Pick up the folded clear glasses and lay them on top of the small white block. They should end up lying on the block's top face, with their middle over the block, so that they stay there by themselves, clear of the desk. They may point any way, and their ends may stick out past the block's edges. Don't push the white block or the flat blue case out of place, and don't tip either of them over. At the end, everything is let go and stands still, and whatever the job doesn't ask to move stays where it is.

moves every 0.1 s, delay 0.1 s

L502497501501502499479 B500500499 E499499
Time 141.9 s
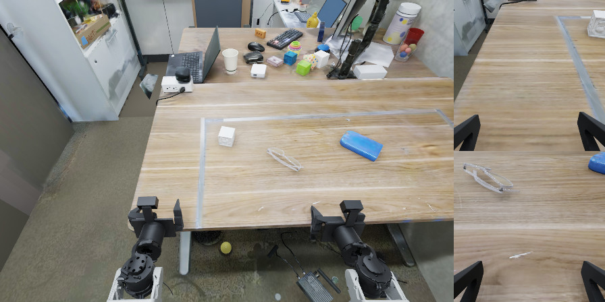C551 R574658325498540592600502501089e570643167 L452651327498535594600500502089e460644168 E500551

L502492502502504498479
L512488507504512496489
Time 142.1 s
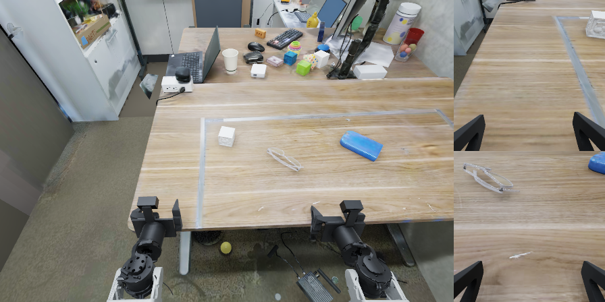C551 R574658325498540592600502501089e570643167 L454651327502535594600498499066e459644168 E500551

L521484512507519494500
L525483517509523495500
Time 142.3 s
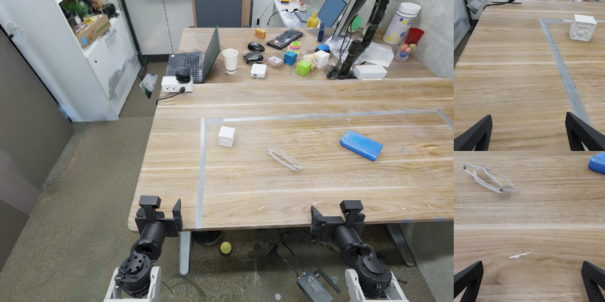C551 R574658325498540592600502501089e570643167 L458649328513532594599494489067e455644169 E500551

L526487519509523496500
L528490519509524497500
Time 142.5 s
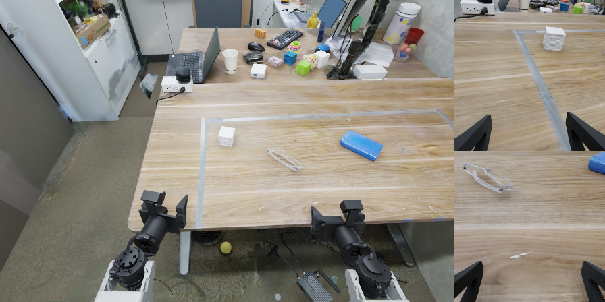C551 R574658325498540592600502501089e570643167 L464646332533524591594490468068e446645174 E500551

L529490520509525498500
L530491520509526500500
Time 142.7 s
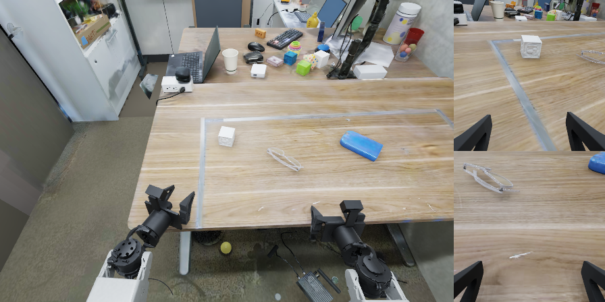C551 R574658325498540592600502501089e570643167 L470645334546519587589490455068e441646178 E500551

L528491521509525502500
L528491521510525503500
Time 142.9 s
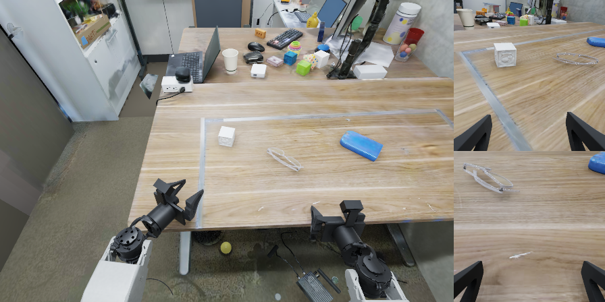C551 R574658325498540592600502501089e570643167 L478644338565513575576493435068e432647189 E500551

L529491522510525504500
L525492521509522505500
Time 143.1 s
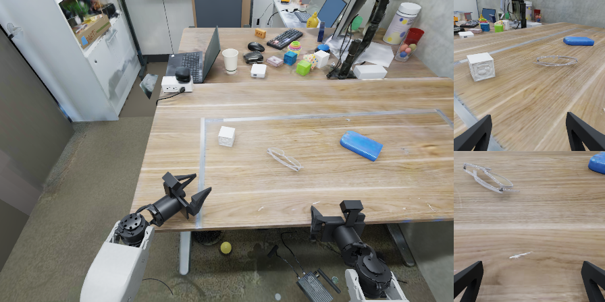C551 R574658325498540592600502501089e570643167 L485643340578510562563499422068e426647199 E500551

L516491517506514505500
L516492516506514505500
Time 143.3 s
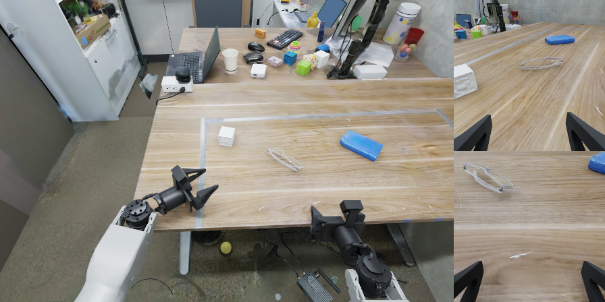C551 R574658325498540592600502501089e570643167 L490642344584511553552504415068e423646208 E500551

L513494510505511503500
L516498512505513505500
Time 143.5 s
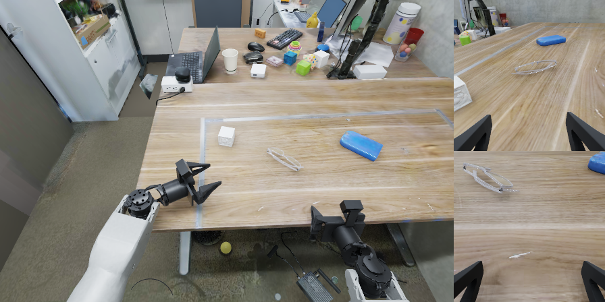C551 R574658325498540592600502501089e570643167 L493643345589512544544507410068e421646214 E500551

L512495511505510505500
L516494514506513506500
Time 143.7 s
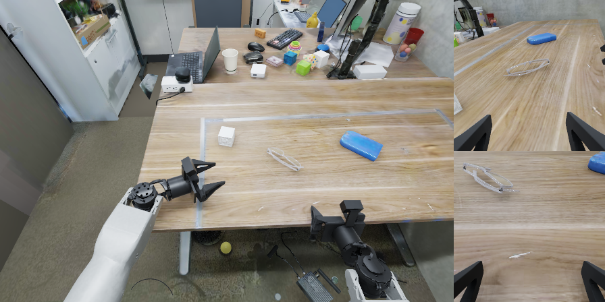C551 R574658325498540592600502501089e570643167 L496643346592514537536511407068e420645220 E500551

L513493512505511505500
L516494515506512507500
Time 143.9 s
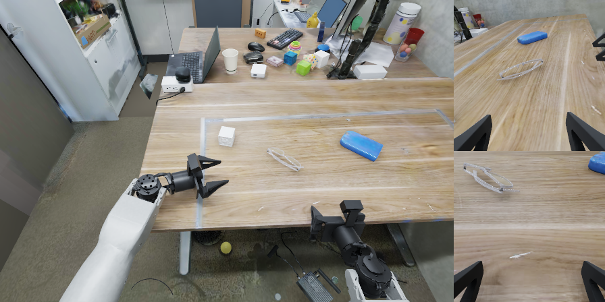C551 R574658325498540592600502501089e570643167 L498642347594515532530514405068e420644225 E500551

L513494512505510506500
L517494513505512507500
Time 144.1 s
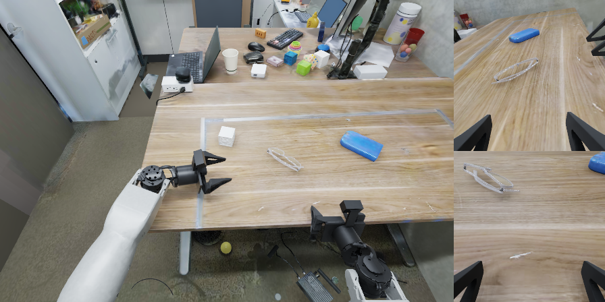C551 R574658325498540592600502501089e570643167 L502642349595519524521518404068e420643232 E500551

L514494512505510506500
L517495514506511508500
